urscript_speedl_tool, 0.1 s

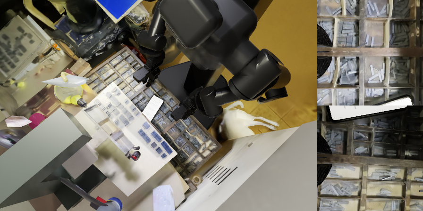R -60 1374 441, -22 95 -22, -71 -1 70, 16. L 135 1372 257, -18 97 -18, -67 1 74, 15. Camera 1176, 1 98 22, 100 -1 0

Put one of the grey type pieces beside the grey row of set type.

speedl(in_tool([-0.010, 0.005, 0.023, 0.00, 0.00, 0.00]), a=5) # right
rq_move(225) # right
speedl(in_tool([-0.004, 0.010, 0.026, -0.02, 0.01, -0.05]), a=5) # left
rq_move(225) # left
